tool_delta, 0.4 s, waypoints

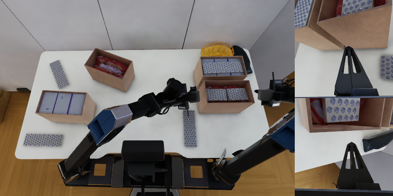R 466 721 326, -39 79 47, -1 -52 86, 0. L 192 741 324, 80 47 36, 14 44 -89, 0. Camera 861, -1 92 38, 100 2 0

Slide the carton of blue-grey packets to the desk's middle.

R561535485499493498500 L462451431493491496500
